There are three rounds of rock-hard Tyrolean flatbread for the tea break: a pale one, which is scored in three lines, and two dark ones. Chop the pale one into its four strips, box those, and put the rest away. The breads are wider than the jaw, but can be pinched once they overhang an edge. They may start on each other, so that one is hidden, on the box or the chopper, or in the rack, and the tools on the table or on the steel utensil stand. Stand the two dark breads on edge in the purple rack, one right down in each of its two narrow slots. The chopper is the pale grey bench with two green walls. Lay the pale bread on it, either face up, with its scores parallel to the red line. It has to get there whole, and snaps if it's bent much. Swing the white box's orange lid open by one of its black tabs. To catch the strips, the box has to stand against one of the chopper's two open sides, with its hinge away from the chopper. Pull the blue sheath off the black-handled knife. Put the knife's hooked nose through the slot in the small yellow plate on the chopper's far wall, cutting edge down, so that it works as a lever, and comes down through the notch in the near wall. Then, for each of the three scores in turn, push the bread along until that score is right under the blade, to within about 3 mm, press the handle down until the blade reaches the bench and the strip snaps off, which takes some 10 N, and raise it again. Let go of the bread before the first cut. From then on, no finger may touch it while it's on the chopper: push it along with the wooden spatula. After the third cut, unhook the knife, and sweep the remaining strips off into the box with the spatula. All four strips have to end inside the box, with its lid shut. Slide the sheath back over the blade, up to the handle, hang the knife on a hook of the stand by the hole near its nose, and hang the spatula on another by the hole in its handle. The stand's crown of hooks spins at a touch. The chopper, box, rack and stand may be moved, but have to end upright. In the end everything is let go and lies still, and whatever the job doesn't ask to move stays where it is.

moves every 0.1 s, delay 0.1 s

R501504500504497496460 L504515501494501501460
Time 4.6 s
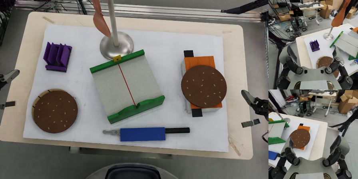C572 R599663313479528594598500522127e602681184 L404654329542525587590498457126e406669208

R501509501508495492460 L508529503488503502460
R503513500506496493460 L509530503488503501460
R502514500506495493460 L509530504488503501460
R502513501508494491460 L510534504487503501460e486489505
R502514500506495493461 L509529503489503501460e487489505
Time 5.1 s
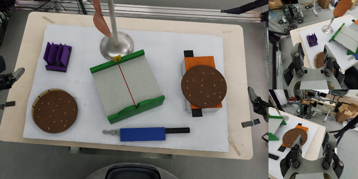C572 R600666314474518595594482529062e601680181 L408667330545542579588492454062e403666210

R502513500506495493477 L509531502488503502460
R502513500507494492490 L509534503486503502467
R501513500506495493500 L509529504488503501481
R501512500506495493500 L509529504489503501495
R501510501507494491500 L510533504487503502500
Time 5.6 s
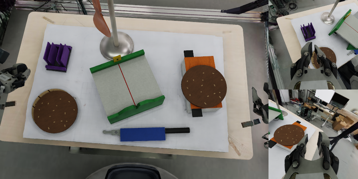C572 R601671314467509594587465534031e601680180 L412683332547559565586485452005e399662215

R502510501506495492500 L509530503488503502500
R501509500506495493500e516490499 L509529504488503501500
R500508500508494491500e518488501 L509532504487503501500
R501510500506495492500 L509529503489503501500
R501509501506495493500 L509529503488503502500e500492522
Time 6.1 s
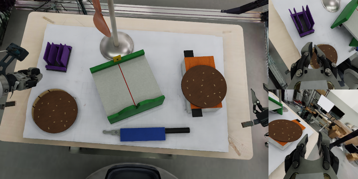C572 R601674315459502591577447536031e607676180 L417699333548573548584476451004e399661225

R501506501507494491500 L510533504486503502500e501490527
R501505501506495492500 L508529503488502502500
R501504501508494491500 L504514502494501501500
R500504501510492488500 L501504501
R501507502510492487500
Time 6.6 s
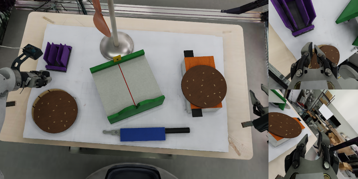C572 R601676315449497586562430534031e612673183 L420711334548582533583471453004e400658235

R501507502510492487500 Le492492499
R499511503510492488500 Le491491499
R498513504511492488500 L498501499
R495517506511492488500
R494519507510492487500
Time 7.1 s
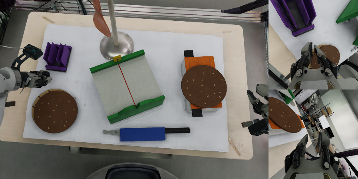C572 R600680316436494576538411525031e617670192 L420711334547582533583471453004e398656235

R492523508510492487500
R491525508511492488500 Le495494500
R490526509510492490500 Le494493500
R491523509508494491500
R493518508506496493500
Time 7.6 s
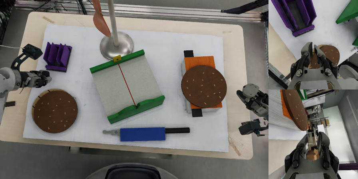C572 R596692319424497565514402511031e616671206 L420711334548582533583471453004e397654235

R496510505503497497500
R496509504503497497500
R496509503504497496500e501496512
R495509503503498497500e501496511
R496509502502498496500
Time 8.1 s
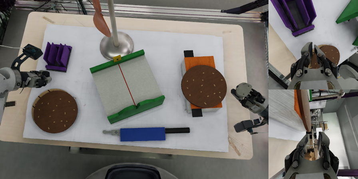C572 R593698321420498561506400504031e614672214 L420711334547582533583471453004e397654235

R497508502502498497500
R497507502502498498500 Le496495500
R496507502502498498500 Le495495500
R497506503502498498500
R498504502
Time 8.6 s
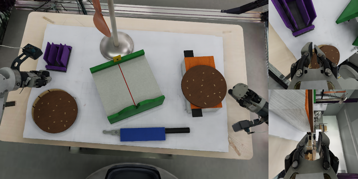C572 R592702322418500558500400500031e614671218 L420711334547582533583471453004e396653235

Re504497501
Re504497499
hold
hold
hold
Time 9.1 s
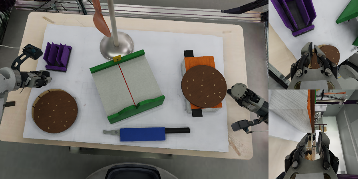C572 R591702322418500557500400500031e614670220 L420711334547582533583471453004e396653235

R492500505 L499514501
R485499511500499499500 L498529503
R478497513 L500525500
R478497514500498501500 L501512499
R486498507500498501469 L501503498
R495499503500499500469 L503502494
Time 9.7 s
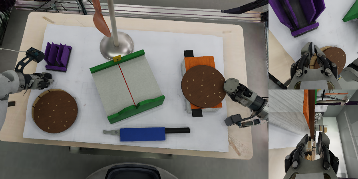C572 R584702327417501556499400500025e612671223 L419719335547582533583471453004e398655236

R500500500500500500482 L506501485
R499500500500500500492e505496499 L507500479
R499501499500500500492e505495499 L508501476
R499501499500499499492 L509502475
L509502474
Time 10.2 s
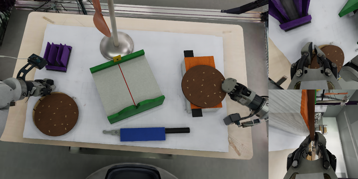C572 R584702328417500556499400499009e612670224 L423719327548581534583471453004e394655228

L509503474
L509503474
L509503473
L507503480
L504503487
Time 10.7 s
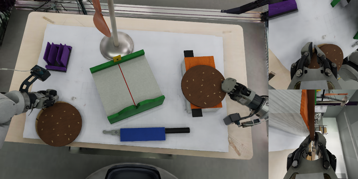C572 R584702328417501555499400499009e612670224 L427718316548581534583471453004e390653217

L501498492
L501493494
L501494495
Re505496500 L501498495
Re505495500 L503501490
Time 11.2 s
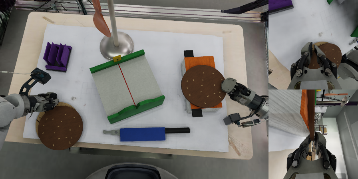C572 R583702328417500555499400499009e613669224 L428716313548582533583471453004e389652214

L504500488
L504500488
L502501492e502503492
L502501494e502503493
L503501493
